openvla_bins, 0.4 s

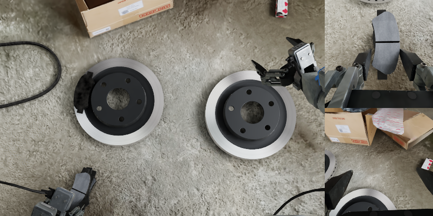R 253 -140 1157, -45 -55 71, 83 -54 12, 101. L -217 220 1205, 20 -25 95, 91 40 -9, 45. Camera 1331, 0 -22 -98

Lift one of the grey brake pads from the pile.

124 129 121 123 115 122 172 131 124 121 130 141 125 0
